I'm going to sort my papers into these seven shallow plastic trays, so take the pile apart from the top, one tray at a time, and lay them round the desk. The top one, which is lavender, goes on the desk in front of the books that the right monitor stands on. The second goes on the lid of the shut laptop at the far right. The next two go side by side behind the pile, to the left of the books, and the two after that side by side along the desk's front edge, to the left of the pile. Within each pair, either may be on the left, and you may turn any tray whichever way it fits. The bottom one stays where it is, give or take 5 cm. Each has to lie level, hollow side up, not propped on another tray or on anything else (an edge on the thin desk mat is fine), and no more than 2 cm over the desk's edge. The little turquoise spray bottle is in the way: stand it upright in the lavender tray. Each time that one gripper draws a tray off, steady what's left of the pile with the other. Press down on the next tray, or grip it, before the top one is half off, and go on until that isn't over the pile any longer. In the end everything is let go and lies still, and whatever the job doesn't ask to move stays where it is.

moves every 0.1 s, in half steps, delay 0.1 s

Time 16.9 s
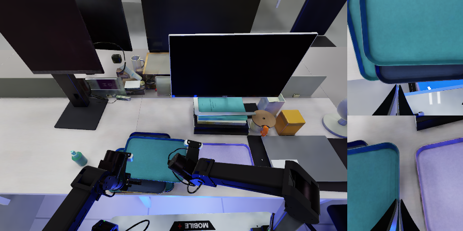C551 R512686337492575566596523486003 L447680310505596529599500485000

R489480509510502507498 L496564504
R491480510508502506498 L497562510
R495482512508504504498 L499546510
R495482512508504504498 L502528508
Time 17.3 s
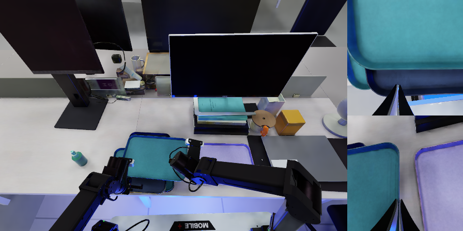C551 R511686337490574566596524487003 L446692310503596528599501486000

R497484512508504504498 L504520506
R497486510506504504498 L504520502
R498492506 L504518502
R500496504 L504518502
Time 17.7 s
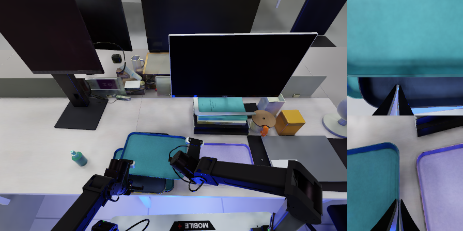C551 R510684338490572568596526486003 L446695311504595531599501486000

L502518496
L500516492
L501516488492502500500
L499516486492502500500
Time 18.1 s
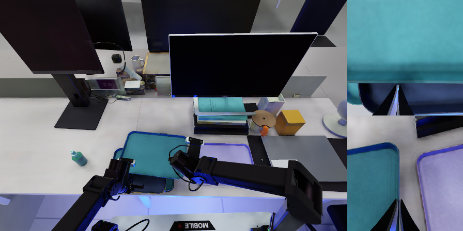C551 R510684338490572569596526486003 L446695313504594533599500486000

L499516484492502500500
L499516484492502500500
L499516484492502502500
L499516484492502502500
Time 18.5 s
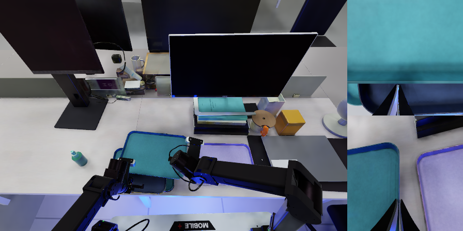C551 R510684338490572569595526486003 L446695313505594533599500486000

L499516484492502502500
L499516486492502502500
L499516484492502502500
L497516484492502502500
L497516484492500502500
R528502500 L499516484492502502500
R556502499500498498498 L499516484492502502500
R590498499 L497516484492500502500
R604496500 L497516484492500502500
R612496498498492502498 L499516484492502502500
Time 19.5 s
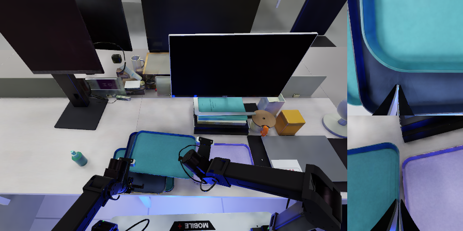C551 R527683339492572569596525485003 L446695313505594533599500486000

R612496498498490502498 L499516484492502502500
R612494496498490500498 L499516484492502502500
R610494496498490500498 L497516484492500502500
R610496496498488500498 L497516484492500502500
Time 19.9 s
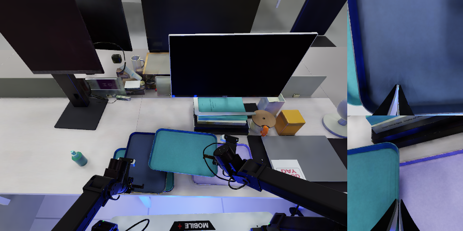C551 R551681339491571570595526485003 L446695313505594533599500486000

R609498494498488500498 L499516484492500502500
R607500492496486500498 L499516484492502502500
R605502492496486500498 L499516484492502502500
R603502492496484502498 L497516484492500502500
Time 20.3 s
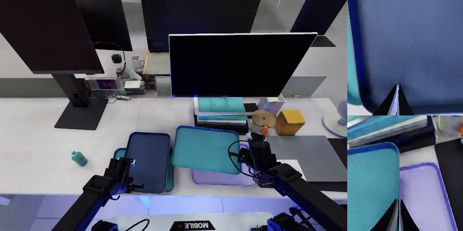C551 R576679340492571570595526485003 L446695313505594533599500486000

R601500492496482502498 L497516484492500500500
R597498491496480504498 L497516484492502500500
R594494495498480506498 L499516484492502502500
R592496497500480506498 L499488484492502502500
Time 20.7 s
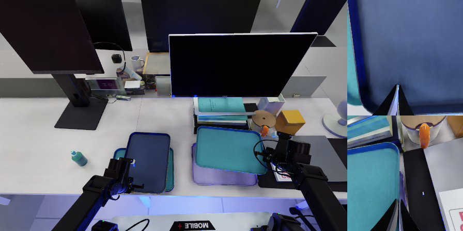C551 R601678339493573568596524485003 L446695313505594533599499486000

R592496497502480506498 L499460484492500502500
R592498499504480508498 L484442491498496502514
R592496501503482510498 L470438504506492500508
R590496501505482510498 L435458512512482503519
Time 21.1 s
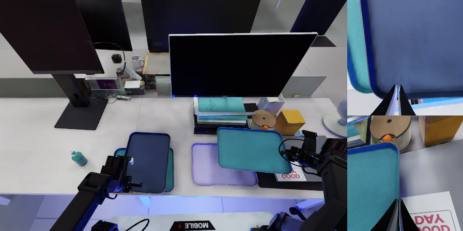C551 R626678339491574567596523487003 L443687312503594533599500489009

R590496501505484510498 L409472523518474503514
R588496503505484512498 L390476532526470505528
R588496503507486512498 L381476541532470506521
R588496503507486512498 L377476545534468506531
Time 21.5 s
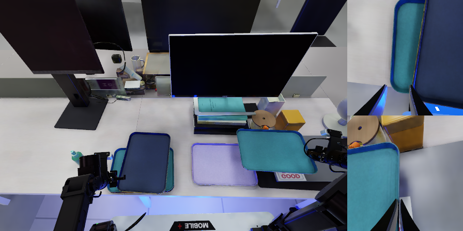C551 R650678339490575566597522490003 L422682317490589545599504514040

R590494505507488514498 L377474547536468506521
R590494507509488515498 L385474546534470506527
R588492505509490515498 L393474544532472506517
R586492505509490517498 L418478537526480505517
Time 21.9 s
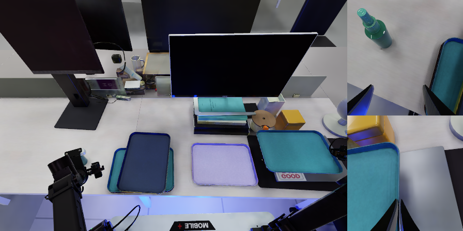C551 R675678339488575565598521493003 L399680324476579556593502537076

R584492507509492517498 L436478534524486505509
R562506507511492517498 L454494535518492503507
R544518506511494517498 L464508540512494503500
R514544509511494517498 L480506529508498500500
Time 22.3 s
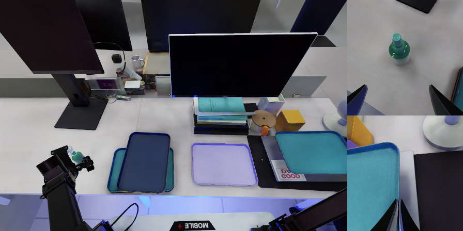C551 R694681339487576564598521496003 L389680329469574561589500545087

R491566510509496517498 L491496514
R481572511511496515498 L498492506
R481570513511496513498 L500494506
R481552513511496511498 L502494506
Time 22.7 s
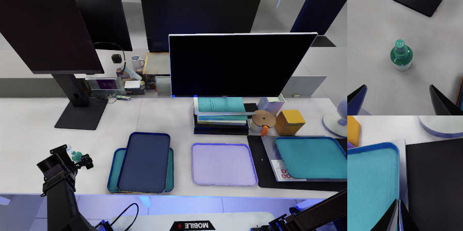C551 R696695338484576564597523496003 L388681330469573561589500546087

R479536513511498511498 L502494506
R479514511511498511498 L502494504
R481504509507498510498 L500496504
R480500507505498510499 L500496502
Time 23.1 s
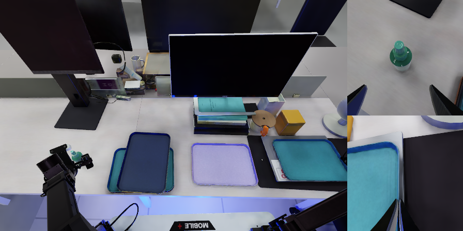C551 R695700339484574566597524497003 L388680331469572562589499545087

R480500505505498510499
R480500505505498510517
R480500505505498510517
R482498505505498510512
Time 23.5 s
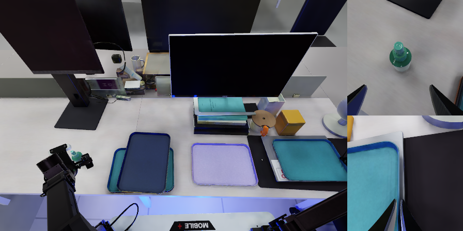C551 R694700339482573566597526497017 L388680331469572562589499545087

R490500503504498506500
R494502502
R496500500
hold
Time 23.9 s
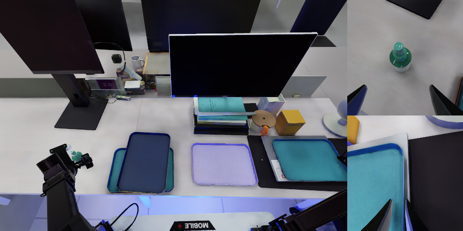C551 R693700340480572567596528498018 L388680331469572562589499545087

hold
hold
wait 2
L491522520
L480544537
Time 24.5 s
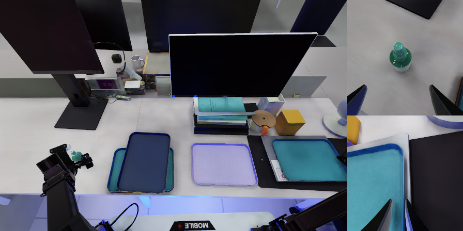C551 R693700340480571567596529498018 L387681332470572562589499545087

L469556550
L465558554
L467552550
L469542546504498506500
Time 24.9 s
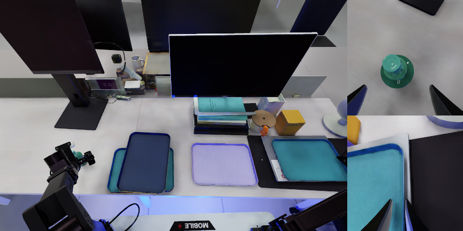C551 R693700340480571567596529498018 L383693342471573562590498544087

L480520527502498504500
L489504509
L494498502
L496502498
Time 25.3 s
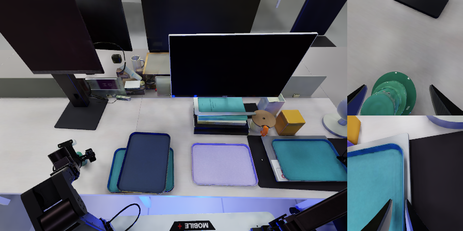C551 R693700340480571567596529498018 L381696345470572563590499544087

L496502498
L496502498
hold
hold
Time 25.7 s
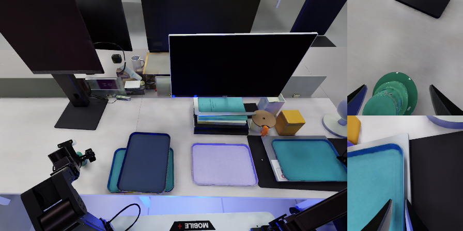C551 R693700340480571567596529498018 L381696345470572562590499544087

hold
L500502498500500500460
L500500500500500500460
L500502500500500500460
L500502498500500500460
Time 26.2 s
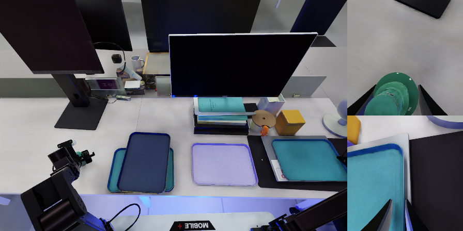C551 R693700340480571567596529498018 L380696345469572562590500545046

L500500498500500500460
L500500500500500500460
L502502500500500500460
L502486498
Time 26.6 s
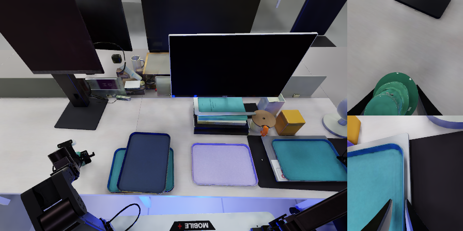C551 R693700340480571567596529498018 L380696345469572562590500545046

L500472498
L500462502
L498456506
L500470504
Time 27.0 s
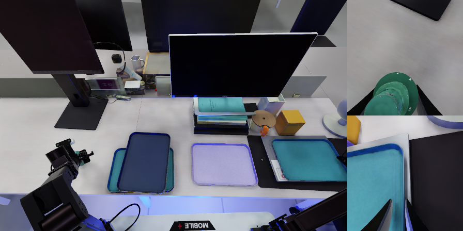C551 R693700340480571567596529498018 L380692345469573562589499545046

L500484502
L500492502
L500490504
L498490506
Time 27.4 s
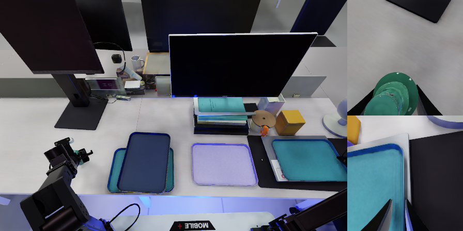C551 R693700340480571567596529498018 L381690345470573561589499545046

L498492504
L500494504
L500496502
hold
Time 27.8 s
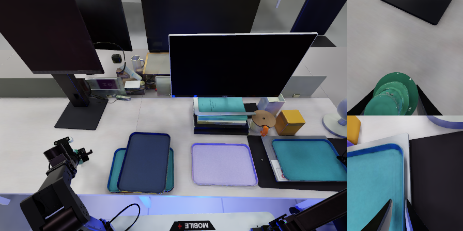C551 R693700340480571567596529498018 L380689345469572562589500545046

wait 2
R500476500 L528492502500506500490
R500450500 L554484501500510500490
R486436495498500498500 L588476499500516500490
R470436492498500496500 L603476494496518500490
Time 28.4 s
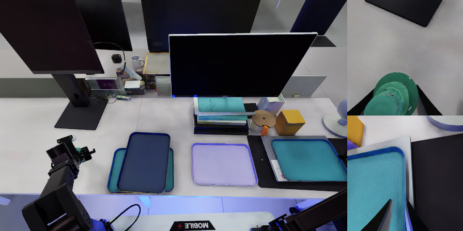C551 R691694339479571567595531498018 L389685346473571565592500539046

R439452485492502492500 L611474494496520498490
R413468477488502491500 L611476494496520498490
R401470476489502487494 L611478492496520500490
R397470474489502485494 L611478492496518500490
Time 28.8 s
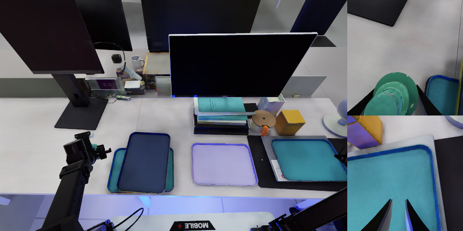C551 R674686335480576562596528496017 L412678346484570569597500523046

R393472472487504485494 L611486492496518500490
R393474472487504487500 L611492492496518500490
R391474472487504487500 L608496496498518500490
R392474470487506487500 L608500498498518502490
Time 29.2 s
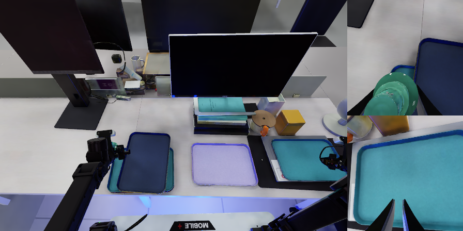C551 R650681329486582555598521494011 L436675345497571570600499506046

R390474470487506489500 L608502498498518502490
R392474470487506489500 L610502500500518502490
R392478470484506491495 L610502500500518502490
R394478468484506493495 L610500502500518502490
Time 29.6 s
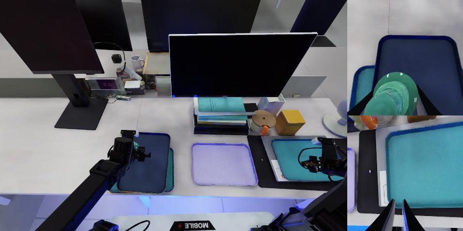C551 R627675323492587549599514492007 L459675344508572568599499489046

R413484473488508493494 L610498504502518500490
R433488478490508495500 L610498504502518500490
R471494488494508496500 L612500504504518502490
R496498496496506498500 L614500504504518502490
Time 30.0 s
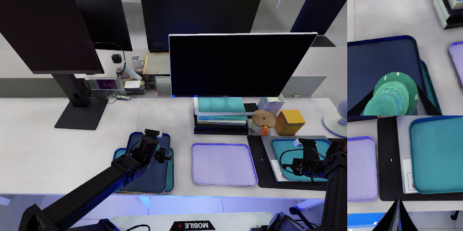C551 R612672319495590544599511489000 L482675344518573566597499474046

R506500500 L612504504502518500490
R506500502 L612506506502520500490
R508498504 L614512504504520500490
R508498504 L614516502504520500490
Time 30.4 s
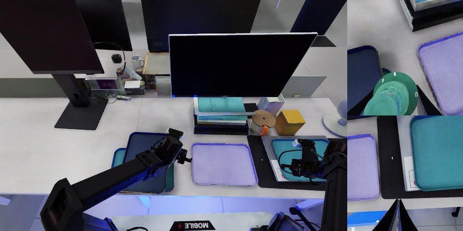C551 R612673318495591542599511488000 L505677344529573562591499460046

R506498504 L614518502504520502490
R504496504 L614518504504522502490
R504498504 L616520503504524500490
L616522501502524500490
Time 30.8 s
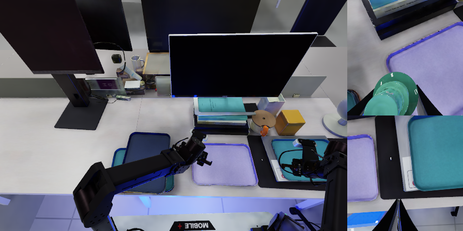C551 R613672318497590543599510487000 L527681344537572558584499446046

L614520498502522500490
L608518498502522502490
L584520499502518502490
L560526497502514502490
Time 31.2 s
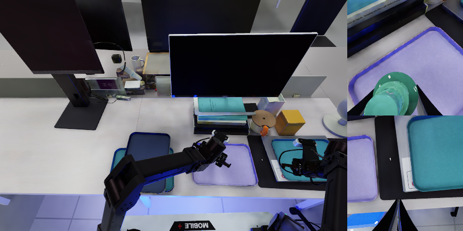C551 R613672319497590543599510487000 L548685344546572552576499435046

L532540498502508504490
L520548497
L510542501
L504536500
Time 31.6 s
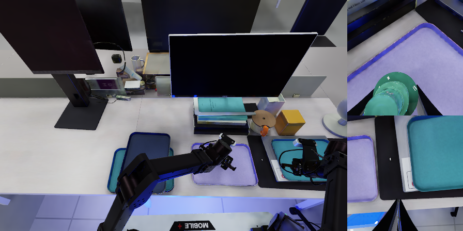C551 R613672319497590543599510487000 L553693344547573550574500432046

L502520500
L502510500
hold
hold
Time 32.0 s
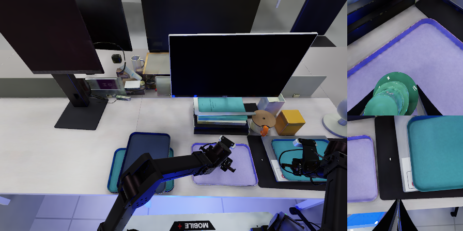C551 R613672319497590543599510487000 L553695344547572551574499432046

L500504500500500500529
L500504500500500500529
L498504500500500500525
L496506498500500502506
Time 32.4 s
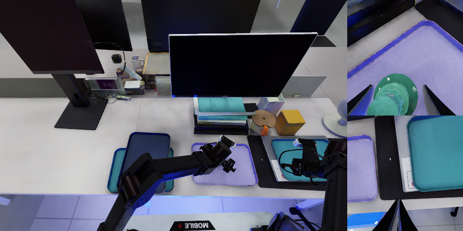C551 R613672319497590543599510487000 L553695344548572551574499432071

L496506498
hold
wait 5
L487480485
L474460470
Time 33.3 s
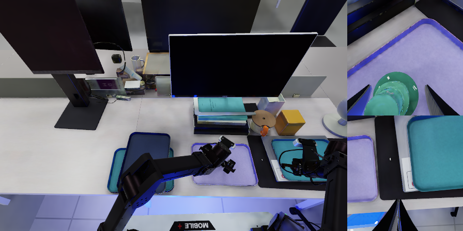C551 R613672319497590543599510487000 L552696344547572551574500432074

R472494504 L460436460
R443488511 L450426457
R407482517502500502500 L427446472494492500500
R387482518 L410466489488486499500
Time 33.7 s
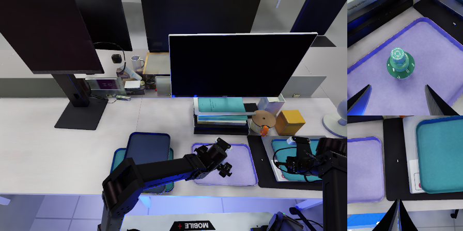C551 R603670321496590544599509491000 L542683336547572550573500432074

R375482519500506504500 L386480502482482499490
R377480521502510504500 L371484507478480497490
R377480523502512504500 L365484506476478497488
R374482525504512504500 L368486505476478497493
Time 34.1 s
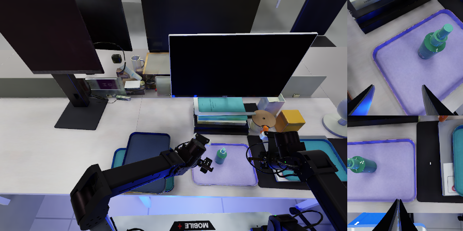C551 R576666325493590543599511494000 L518680338540578548582493443062

R375488523504510502500 L368486503474480497491
R375492521504510502500 L368486503474480497494
R373496517504508502500 L368488501474480499490
R371500515506508502500 L368490499476482499493
